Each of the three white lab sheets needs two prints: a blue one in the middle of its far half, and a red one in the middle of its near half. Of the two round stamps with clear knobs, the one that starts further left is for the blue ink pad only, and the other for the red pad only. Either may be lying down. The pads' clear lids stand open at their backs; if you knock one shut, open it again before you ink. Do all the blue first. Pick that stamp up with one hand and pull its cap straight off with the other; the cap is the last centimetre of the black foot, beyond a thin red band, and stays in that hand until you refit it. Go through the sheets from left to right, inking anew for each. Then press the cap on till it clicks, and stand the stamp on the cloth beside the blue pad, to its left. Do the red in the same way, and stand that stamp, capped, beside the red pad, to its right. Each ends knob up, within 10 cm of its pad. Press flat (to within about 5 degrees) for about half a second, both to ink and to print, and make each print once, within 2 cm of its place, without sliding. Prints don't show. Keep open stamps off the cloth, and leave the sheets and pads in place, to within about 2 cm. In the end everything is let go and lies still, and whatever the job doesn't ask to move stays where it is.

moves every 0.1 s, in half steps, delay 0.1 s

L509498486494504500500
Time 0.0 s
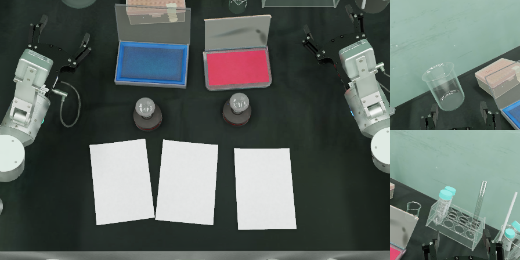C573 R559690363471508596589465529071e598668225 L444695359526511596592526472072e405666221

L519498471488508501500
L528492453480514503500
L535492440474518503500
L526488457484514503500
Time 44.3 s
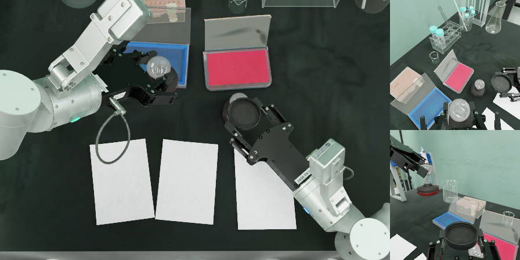C573 R515683314435501576576500565052e602666201 L489661324558563551567500425034e387638246

R424496494502500504490 L496502502
R422496502 L496502502e490478504
R424500506 L496504500e488474505
R431498521 L492502502
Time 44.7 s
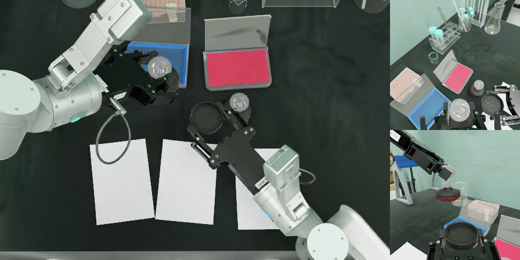C573 R500683314435499576576500565052e593672204 L489662324557564552567500425034e387637246

R440498535
R450498540
R463498530
R471494525 Le492480504
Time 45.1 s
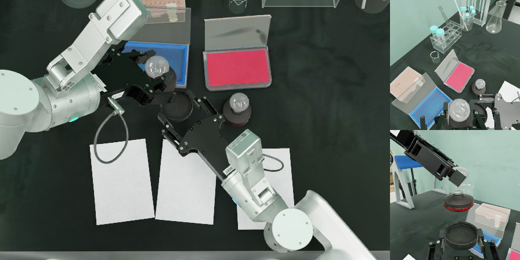C573 R490683320435499576576500565052e585677210 L488662324557564551567500425034e386635246

R477492523 Le492478506
R479490523
R483492519
R489494515
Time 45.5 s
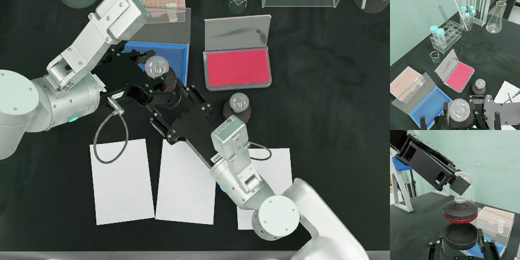C573 R487682323435499576576500565052e582678213 L488662324557564552567500425034e385633246

R494492508
R496488502
R496482500
R498480502 Le496484504
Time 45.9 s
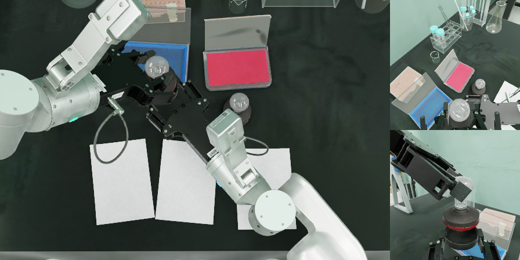C573 R486681325435499576576500565052e581678215 L488662324557564552567500425034e385633246

R500486502 Le496484504
R500492502
hold
hold
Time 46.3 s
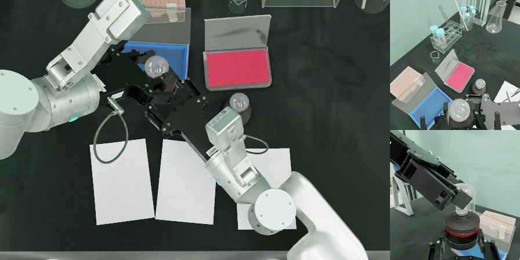C573 R485679325435499576576500565052e581678215 L488662324557564552567500426034e384631247

hold
hold
hold
hold
hold
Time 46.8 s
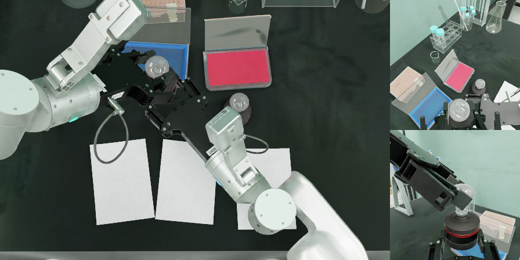C573 R486679325435499576576500565052e581678215 L488662324557564552567500425034e384631247

R502494502
R502488504
R500486504
R500488502
R500486500
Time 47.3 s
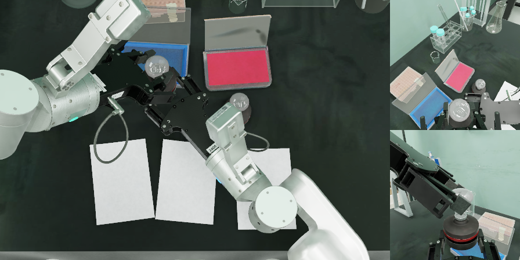C573 R486677325435499576576500565052e581678215 L488662324557564552567500426034e384631247

R502484500
R502488500
R502494500
R500494500
